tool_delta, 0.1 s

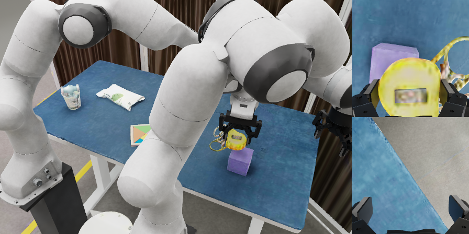R 500 682 695, 0 100 0, 52 -1 -86, 85. L 219 723 760, -1 100 -1, -96 0 27, 64. Camera 856, 1 64 77, 100 -1 0

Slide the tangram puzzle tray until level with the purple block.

R503507497500501501501 L499490499500499499460
